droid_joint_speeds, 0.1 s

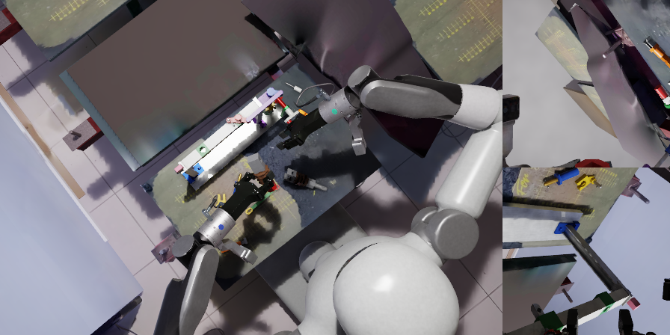R joints 107 67 -93 -106 -31 -60 16, 396 -97 257, 15 73 -67, -50 64 59, 33. L joints -115 64 116 -119 44 -24 14, 360 4 281, 15 -94 -29, 61 33 -72, 38. Camera 329 67 1302, 6 -5 -100, -63 -77 0

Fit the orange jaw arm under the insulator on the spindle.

[0.01, 0.03, -0.06, -0.03, -0.04, -0.04, 0.09, 0.53, 0.00, 0.00, 0.00, 0.00, 0.00, 0.00, 0.00, 1.00]
